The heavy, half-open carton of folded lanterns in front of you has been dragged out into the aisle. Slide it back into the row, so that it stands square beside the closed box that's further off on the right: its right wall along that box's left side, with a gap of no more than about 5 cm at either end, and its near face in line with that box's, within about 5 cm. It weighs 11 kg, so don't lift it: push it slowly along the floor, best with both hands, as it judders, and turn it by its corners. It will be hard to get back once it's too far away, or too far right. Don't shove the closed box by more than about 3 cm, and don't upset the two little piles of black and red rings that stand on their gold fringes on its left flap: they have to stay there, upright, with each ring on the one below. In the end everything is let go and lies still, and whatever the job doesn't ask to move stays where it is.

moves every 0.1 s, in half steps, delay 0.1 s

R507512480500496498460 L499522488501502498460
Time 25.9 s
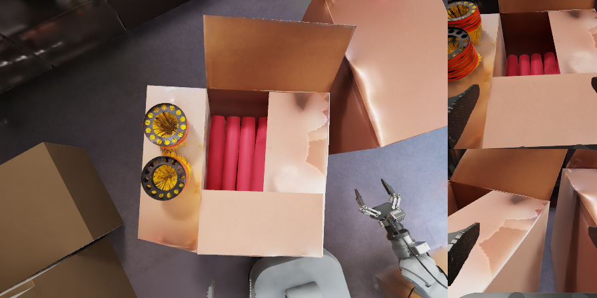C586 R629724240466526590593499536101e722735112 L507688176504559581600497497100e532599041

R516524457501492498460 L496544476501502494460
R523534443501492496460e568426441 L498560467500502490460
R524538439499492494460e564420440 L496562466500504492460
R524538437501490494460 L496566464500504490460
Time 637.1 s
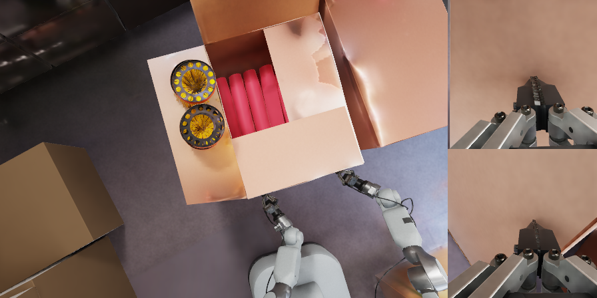C586 R644839254432550553544470585000e692743147 L548843226452538579568460561000e554756106

R495488514503502503500 L498492509500502502500
R496492509 L498494507
R495496505500500502500 L495496503
R495498503 L494500501
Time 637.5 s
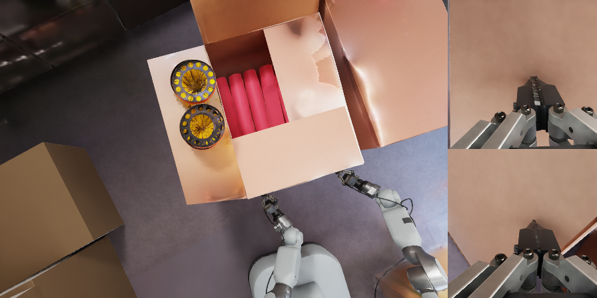C586 R644839254431549553544470585000e692743147 L548843226452538579569460560000e554757106

R495498503 L494500501
R495498503 L494498501
R495498503 L495498503
R495498503 L495498503
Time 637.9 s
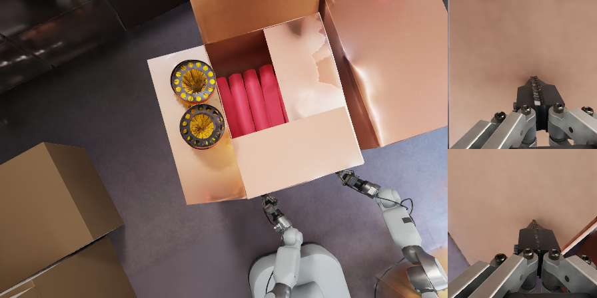C586 R644839254431549553544470585000e692743146 L548843226453538580569460560000e554757105

R495498503 L495498503
R495498503 L495498503
R495498503 L494498501
R495498503 L494498501
R495498503 L495498503
R495498503 L494498501
R495498503 L494498501
R495498503 L494498501
R495498503 L495498503
R501498485 L500498484
R506498466 L506498464
R510510465500506498500 L490510457495510497500
R512518481500512498500 L471518464490522494500
R497518497500512500500 L446514480491526498500
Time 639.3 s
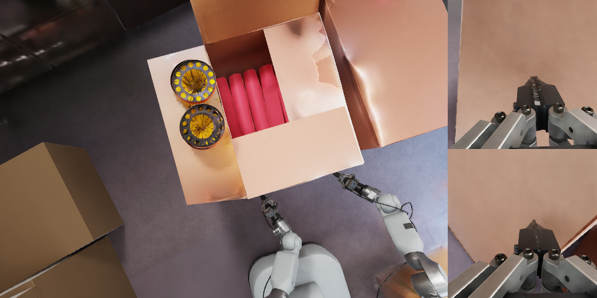C586 R645841249434550556548470583000e696745140 L545845220460541582573461556000e546758097

R498522509500512500500 L453510491493528496500
R494512518500506502500 L473502508497516497500
R497504523 L484498518e500500502
R505492528 L512490524e516504508
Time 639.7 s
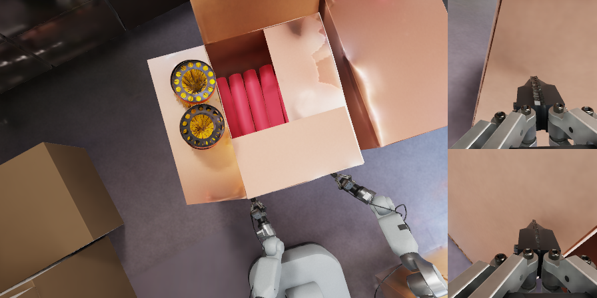C586 R644844251436549559552471580000e693747140 L538847220470544585579462548000e534756092

R505488519 L513484520
R506484517 L513482520
R507482519 L520478522
R507462537507504502500 L520474524504502499500
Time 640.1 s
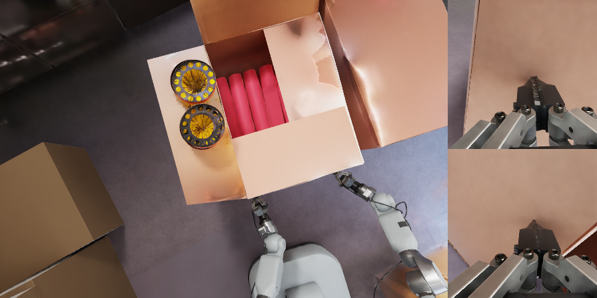C586 R644843254436550559552471581000e692746142 L539844224469545584578462549000e536757093

R509444553512508505500 L524464531510504498500
R508448552512508505500 L524466531510504498500
R510428569516510506500 L531454542512506497500
R513406589521512509500 L539440552516508496500
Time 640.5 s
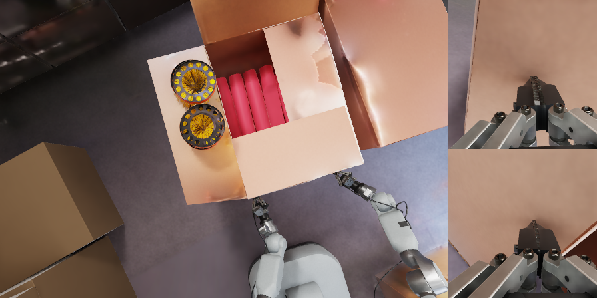C586 R644843254437551558552471581000e692746143 L539844224469545584578462550000e536757093

R516408591521510509500 L539442552514506497500
R516410591521510509500 L541442552514506497500
R518410592519510510500 L544442553514506497500
R516410593519510510500 L544444553514506497500
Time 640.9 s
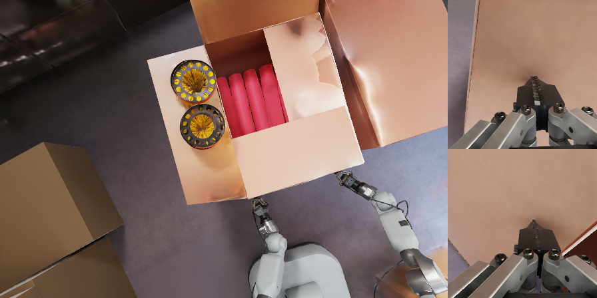C586 R645842255436551558551471581000e692745144 L540844224469546583578461550000e536757094

R511412588519510510500 L537444551514506499500
R500500500500500500500 L500500500500500500500
R500500500500500500500
R500490510 L503494505
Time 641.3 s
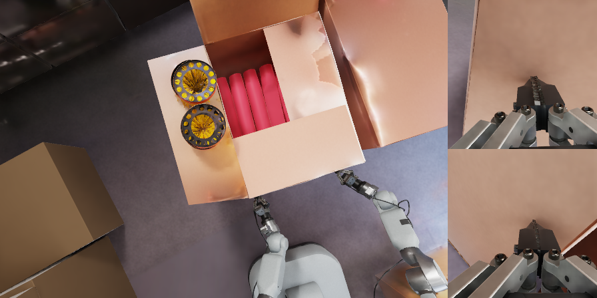C586 R645842256436551558551471581000e691745145 L541844224469546583577461550000e537757094

R500492508 L503494505
R500492508 L503494505
R503496503 L504500499
R503502497 L506506492
R506506492 L506508490
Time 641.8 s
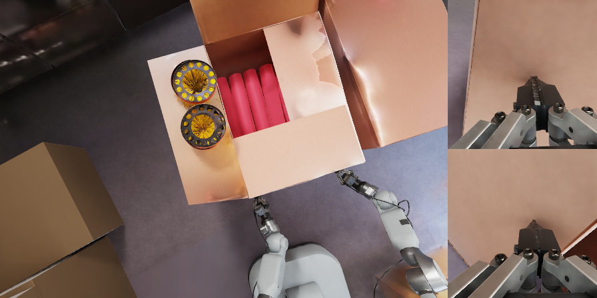C586 R645842256436550559551470581000e691745145 L541844224469545584577461550000e537757094

R506510490 L507512488
R507514486 L505512486
R506516484 L507512486
R508516484 L507512486
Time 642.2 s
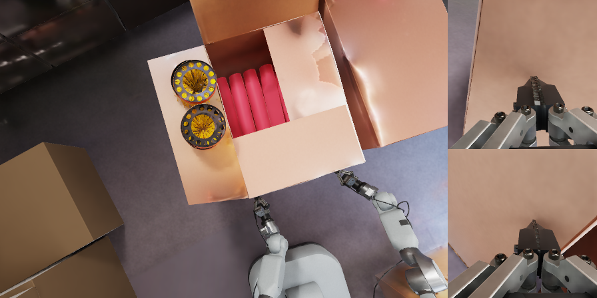C586 R646843255436549559551470580000e691745145 L542846222469545584577461550000e538757093

R507514486 L508510490
R504510489 L507506494
R502508491 L505504497
R502506493 L505502497
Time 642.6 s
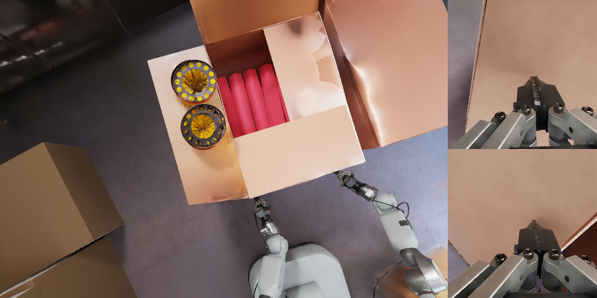C586 R646844254436549559552470580000e691745144 L542847221469545584577461550000e538757093

R503506495 L503502497
R503506495 L503502497
R501504496
hold
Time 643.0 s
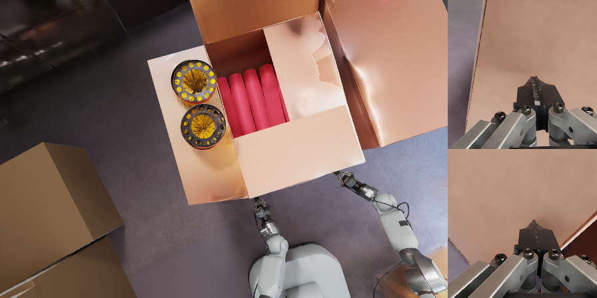C586 R647844253436550559551470580000e691745144 L542847221469545584577461550000e538757092

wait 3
R497490503 L493496506
R494478508 L486494511
R495472515 L490486519
R498474519 L497478521501500504500
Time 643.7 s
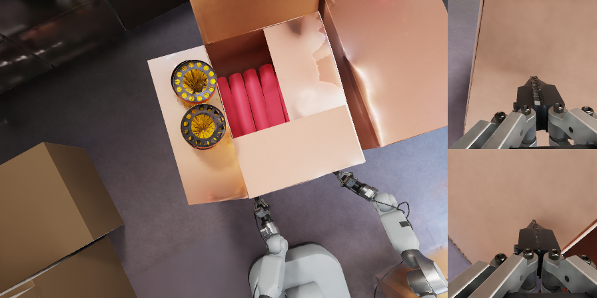C586 R646842254436550558551471581000e693745143 L542847222469545584578461550000e538757093

R502480518 L506476523
R503478522 L509478522
R505462538507506502500 L512474526504502499500
R507444554512508505500 L516466531510504498500
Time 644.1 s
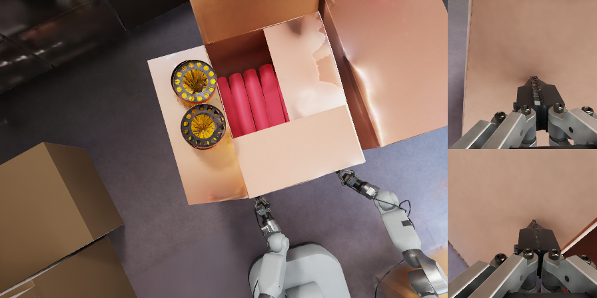C586 R645840256436551558551471581000e694745143 L542844224468545583578462550000e538757094

R508426570516510506500 L522454540514506497500
R510406586521510509500 L529442551514506497500
R513408587519510510500 L531442552514506499500
R513412587519510510500 L533444552514504499500
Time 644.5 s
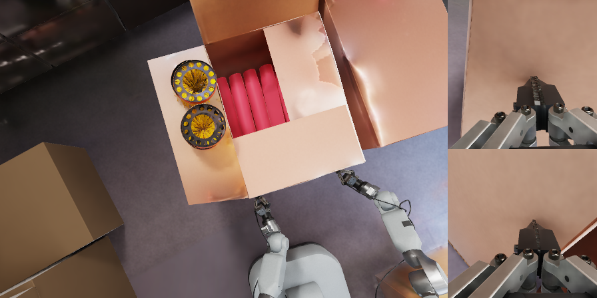C586 R646840256436551558550471581000e694745143 L542844225469545584578461550000e538757094

R513412589519510510500 L533444552514504499500
R514412591519512510500 L535444553514506499500
R511414588519512510500 L533444552512506499500
R507414583519510510500 L526446549512506499500
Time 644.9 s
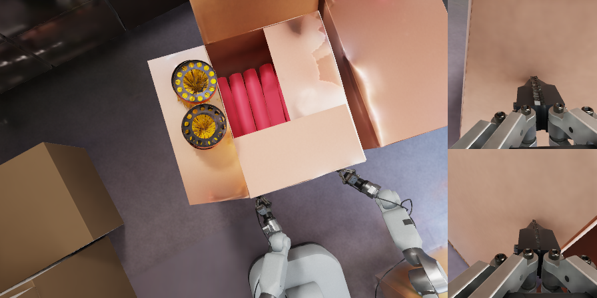C586 R647840257436551558550471581000e693744145 L544844225468545584577461550000e539757095

R504432567516508508500 L520456540510506500500
R503446555512508507500 L514466532508504500500
R502448553512508505500 L514466532508504500500
R502458545509508504500 L510472526508504500500
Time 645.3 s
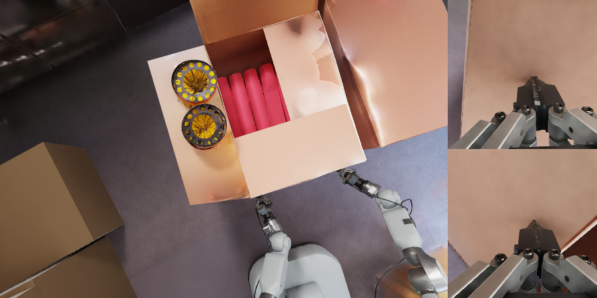C586 R647840257436551558550471582000e693744145 L544844225468545583577461550000e539757095

R503466536507506504500 L508478523506504501500
R501472531507506504500 L507482519
R501474529507506502500 L506484517504502501500
R502478524505504503500 L504486516
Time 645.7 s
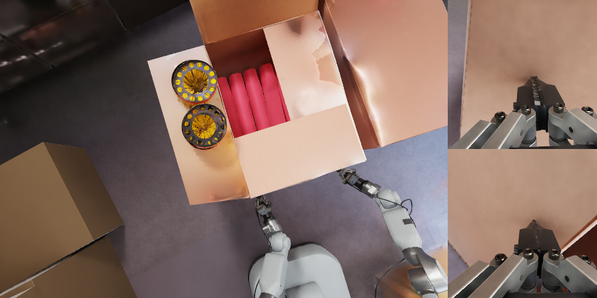C586 R647840257436550558550470581000e693744145 L544844225468544584578461550000e539757095

R501482520 L503488512502502500500
R500486518 L500492510
R501490514502504501500 L500494508
R500494510 L499496506500500500500
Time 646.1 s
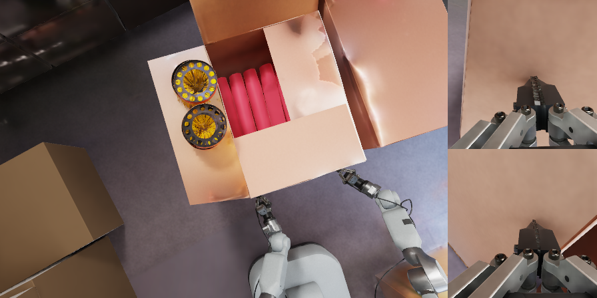C586 R647840257436550558550470581000e693744145 L544844225469544584578461549000e539757095

R499496506500502500500 L497498505
R500496508 L497498505
R500496508 L497498505
R500496508 L499498504
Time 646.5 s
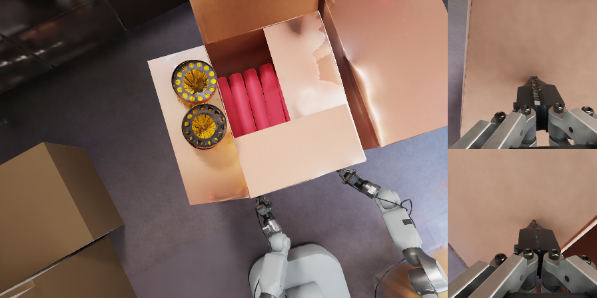C586 R647840257436550558550470581000e693744144 L544844225469544584578461549000e539757095

R500496508 L499498504
R500496508 L497498505
R500496508 L497498505
R500496508 L499498504
R500496508 L499498504
R500496508 L497498505
R500496508 L497498505
R500496508 L499498504
R500496508 L499498504
R500496508 L497498505
R500496508 L497498505
R501502496 L496506493
R503508485 L493514479
R501508485 L488518482
R503502495 L481518490
R502488510 L487500507
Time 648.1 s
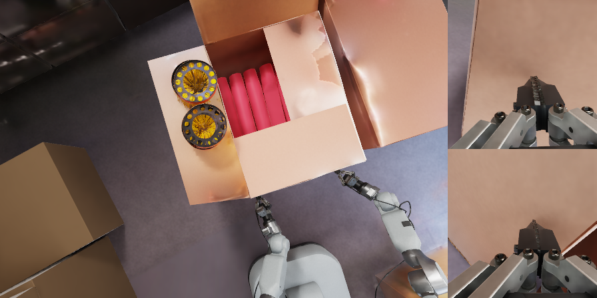C586 R647841255436550558551470581000e694745143 L544846223469544584578461549000e539757094

R504482518 L500484516
R503480520 L508476525
R504476524 L512474526
R505460538505504503500 L512472526502502500500
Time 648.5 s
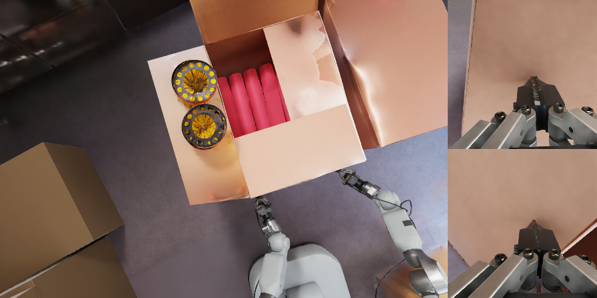C586 R646839257436550558551471581000e694744143 L543844225468545584577461550000e539757095

R506446552512506505500 L516466531508504498500
R508426568516508508500 L522452542512506499500
R510408586521512509500 L529440553516506498500
R510410586519510510500 L531442552514506499500
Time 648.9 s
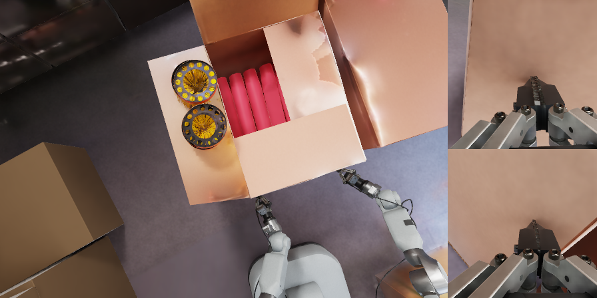C586 R647838257436551558550471581000e694744144 L544844225468545583577461550000e539757095

R512412586519510510500 L531444552514506499500
R513414589519510510500 L533444552514504499500
R513414589519510510500 L535444553514504499500
R510414586518512508500 L529444551514506499500
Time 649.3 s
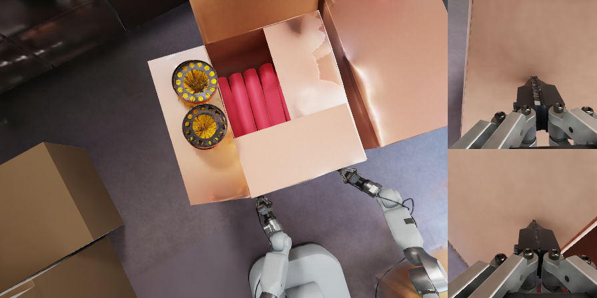C586 R648838259436551557550471582000e693743146 L545844226468545583577461551000e540757096

R504416579518510508500 L524446550512506499500
R500432562516508508500 L513456538510504500500
R497448546512506507500 L507466529508502500500
R497450546512506507500 L507466529508502500500
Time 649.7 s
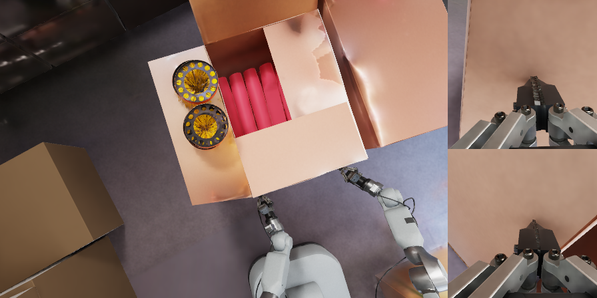C586 R649838259436551558550470581000e693743146 L546844226468545584577461550000e540757096

R496460536510504506500 L504474524506502501500
R496468528507504504500 L501478520
R495474524505504505500 L498482517504502501500
R495476522505502505500 L497484515
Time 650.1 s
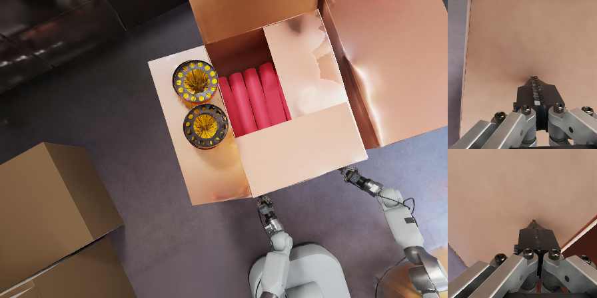C586 R649838259436551558550470581000e693743146 L546844226468544584577461550000e540757096

R496482517505502503500 L497486513
R495486514 L494488510502500501500
R494488510502502501500 L494492508
R496492507 L493494506
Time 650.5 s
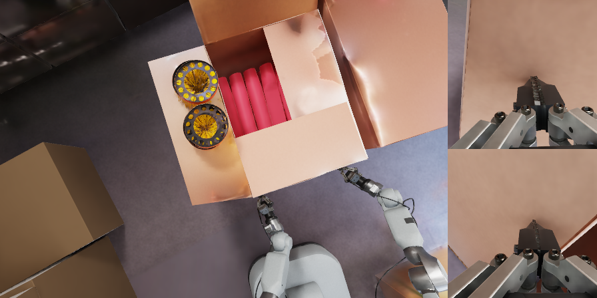C586 R649838259436550559551470581000e693743146 L546844226469544584577461550000e540757096

R495496503 L491496504
R494500499500500502500 L490498502500500502500
R494498499 L490498502
R496498501 L490498502
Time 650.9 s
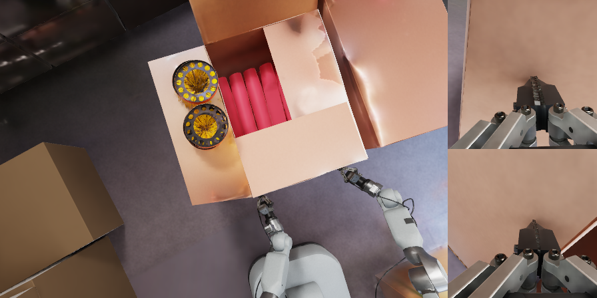C586 R648838259436550559551470581000e693743146 L546844226469544584578461549000e541757096

R501498504 L490498502
R500498502 L490498502
R499496502 L490498502
R499496502 L492498502
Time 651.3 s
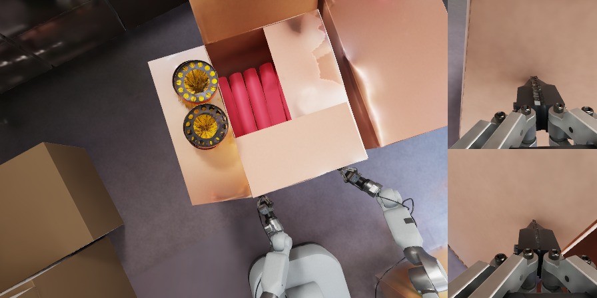C586 R648838259436550559551470581000e693743146 L546844226469544584578461549000e540757096

L492498502
L492498502
L492498502
L492498502
L492498502
L492498502
L492498502
L492498502
R502506491 L489506490
R503512479 L486514477
R505514485498502499500 L489520480498496500500
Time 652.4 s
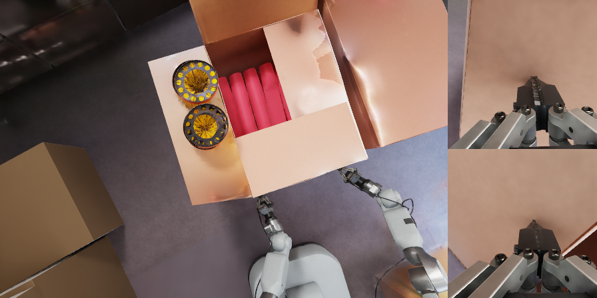C586 R648838258436549559551470580000e693744145 L544844225468543585578461549000e541757096

R507510496498504499500 L502522489
R505494511 L516502508
R503490512 L516486517
R502484516 L519480520
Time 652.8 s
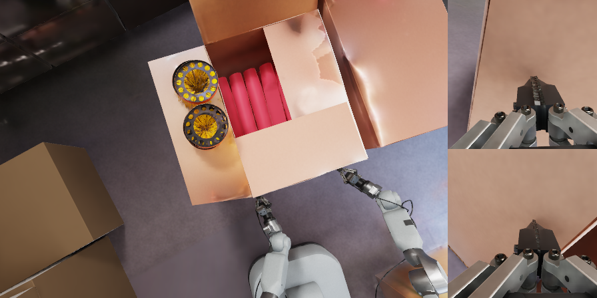C586 R649839258437550560553471580000e694744144 L544846224467544583577462551000e541757096

R502482516 L524478521
R503468530504504501500 L527470526505504497500
R504448550512506505500 L533460535511506495500
R506428567516508508500 L538448546514508497500
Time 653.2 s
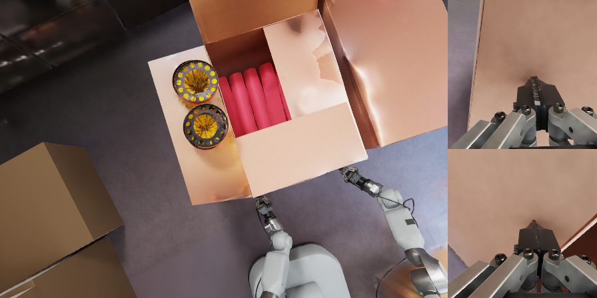C586 R649837259437551559552471580000e695743144 L544845225466546582576463553000e541757096

R507408583521510509500 L544436557516508496500
R508410584518510508500 L546436557516508496500
R510412584518510508500 L548438556516508496500
R508414584518508508500 L548438556516506496500
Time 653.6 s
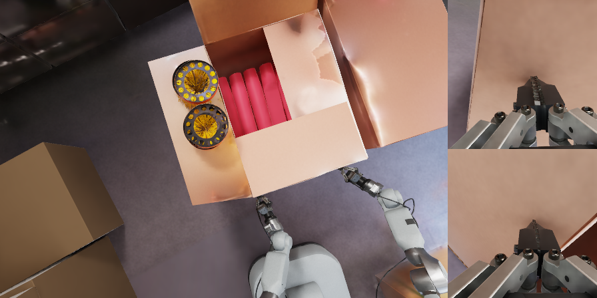C586 R650837261438551560552471580000e695743145 L545844225466546582576462552000e541757097

R500500500500500500500 L500500500500500500500
L500500500
R496490499 L494494501
R496490499 L494494501
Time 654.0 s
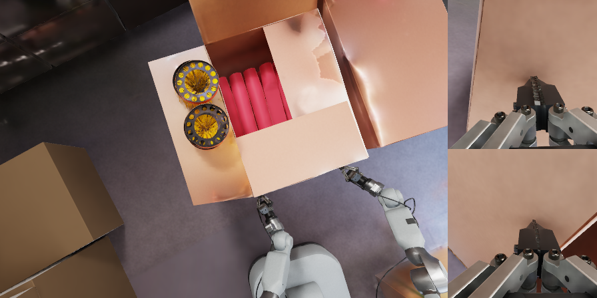C586 R650836261438551560553470579000e695743145 L545844226466546582577463552000e541757097

R496494499e500500500 L497494503
L497496503
L497496503
R499506494 L499502496
R502510489 L500506490
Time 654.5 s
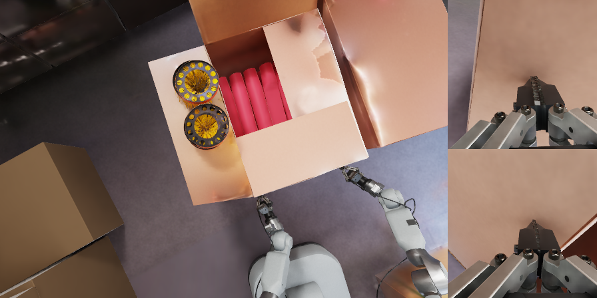C586 R650836261438550561553470579000e696743144 L545844225467546582577462552000e540757096

R503514487 L501510487
R504520483 L505514485
R504520483 L510516483
R504520483 L511516485
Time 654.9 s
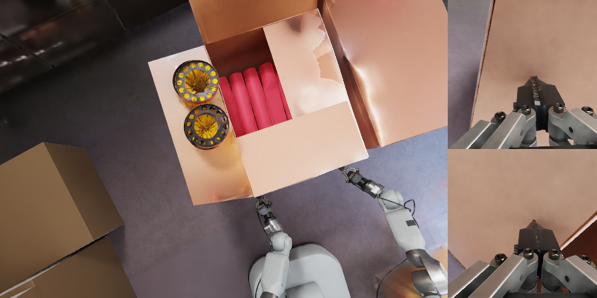C586 R650837259438549561553469579000e696744143 L544845224466545582576462552000e541757096

R505518485 L513516485
R503516487 L514514489
R502512489 L512510491
R498510492 L513506495
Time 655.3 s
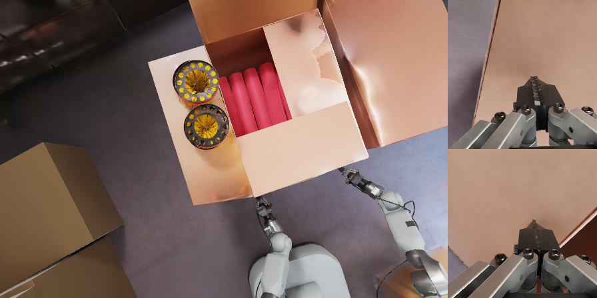C586 R651838258438549561553470579000e696744143 L544847222466545582576462552000e541758095

R499508494 L511506495
R499508494 L511506495
R499508494 L511506495
R499506496 L509504496
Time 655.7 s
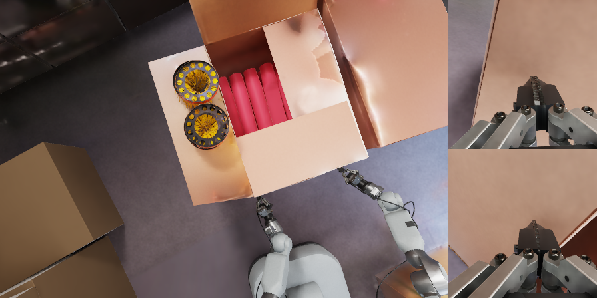C586 R651839257438549561553470579000e696744143 L545847222466545582576462552000e541758095

R500504498 L505504497
hold
hold
hold
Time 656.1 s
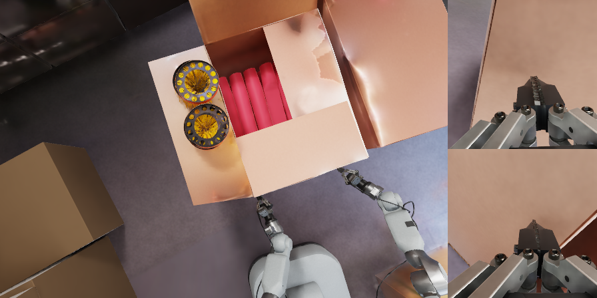C586 R651839257438550560553470579000e695744142 L545847222466546582576462552000e542758095

hold
R500500498 L501500498
L501500496
R502510493500506500500 L502496491502500500500
R505520488500514500500 L501494487
R498526492498516500500 L497496495502502501500
R488524503499516502500 L492494508
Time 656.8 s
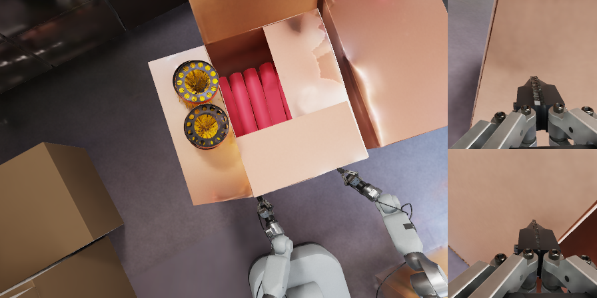C586 R652843255443551565559470575000e695746140 L546847220467545583577461551000e541758094

R488508517500510502500 L488496517
R492504518 L485496524
R502490524 L494490526
R499484521 L504482524
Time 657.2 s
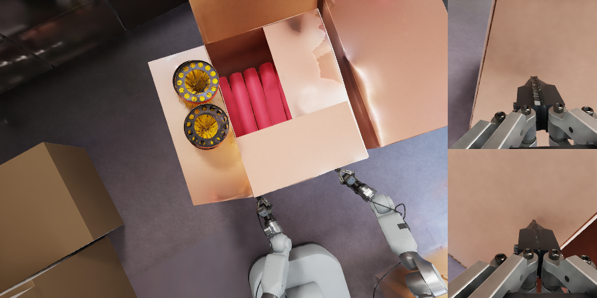C586 R650844259446550567562471572000e692747140 L545846223467544583577462551000e541758095

R502484516 L510476524
R502480518 L512474524
R504462534507502502500 L515470527506502499500
R506440552514506505500 L516466531512504497500
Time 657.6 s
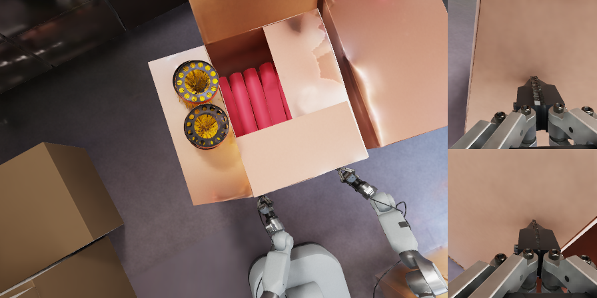C586 R649843260445551566562471573000e692746141 L546844226466545583576462552000e541757097

R506442550514506505500 L515468529510504498500
R506422568518508508500 L522456540512504497500
R508400586523508509500 L529440551514506497500
R511402590521508509500 L531442552514506499500
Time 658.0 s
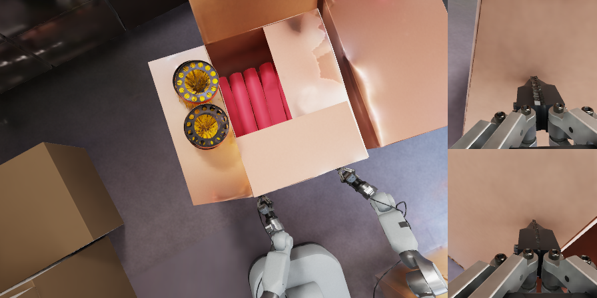C586 R649843260445551566562471573000e692746142 L546844226467544583576461551000e542757097

R512404592521508509500 L535444553514504499500
R511404590521510509500 L535444551514504499500
R506408585521510509500 L528444549512506499500
R500500500500500500500 L500500500500500500500
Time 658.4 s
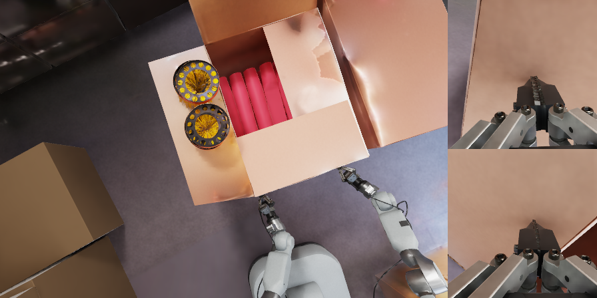C586 R650842261445551566561471574000e692746143 L547843226467544583576460551000e542757097

R500500500500500500500 L500500500500500500500
R500490510 L503494505
R500490508 L501494506
R500490508 L499494504
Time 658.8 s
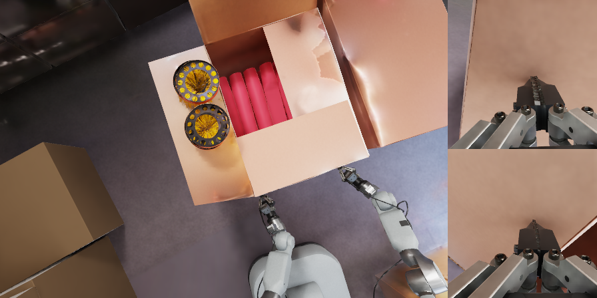C586 R650842261445551566561470574000e692746143 L548843226467544584576460551000e542757097

R500490508 L499496504
R500490508 L499496504
R500490508 L499496504
R502498501 L501504496
R505502497 L502508491
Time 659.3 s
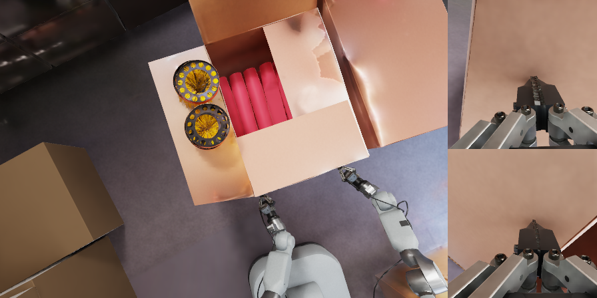C586 R650842261445551566561470573000e692746143 L548843226467544584576460551000e542757097

R506506492 L503512487
R506512490 L503514485
R507516486 L502516483
R506520484 L502516483
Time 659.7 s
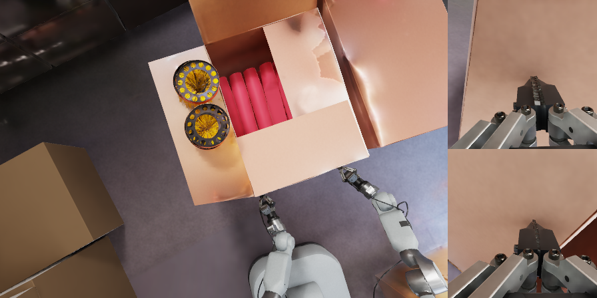C586 R651842261445549567561469573000e692746143 L548844225467543584576460551000e543758097

R506520482 L504518483
R505518485 L503514485
R503514487 L502510489
R501512487 L500506492
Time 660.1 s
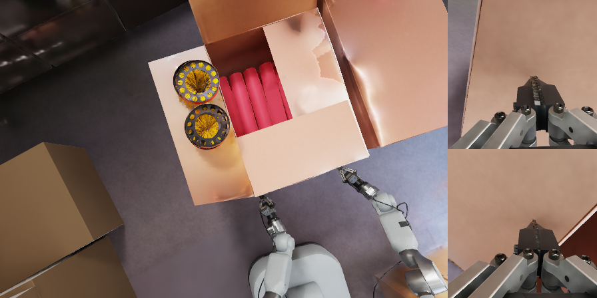C586 R652843260445549568562469572000e691746143 L549845224467543584576460551000e544758096

R502512489 L500506492
R500510490 L501506494
R500510492 L499506494
R500508492 L499504494
